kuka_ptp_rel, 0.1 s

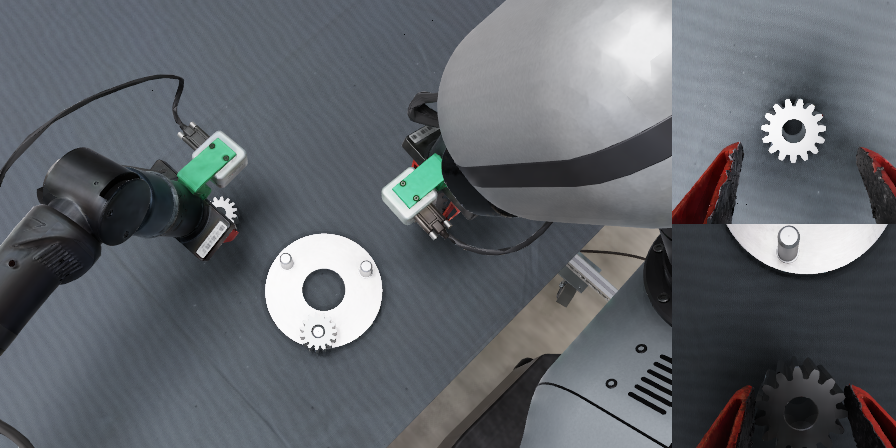R joints 11 147 -37 -39 -83 24, 237 -68 72, 3 34 -94, 100 -10 0, 42. L joints -21 144 -70 18 64 12, 405 117 55, 2 -34 -94, -100 -7 0, 62. Camera 122 193 805, 22 -22 -95, -70 -71 0

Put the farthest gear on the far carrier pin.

R: PTP_REL {A1 -0.05, A2 0.88, A3 -0.27, A4 -0.23, A5 -0.47, A6 0.79}
R: GRIP(28.1)
L: PTP_REL {A1 0.53, A2 0.37, A3 -0.65, A4 0.40, A5 -0.22, A6 0.26}
L: GRIP(62.2)
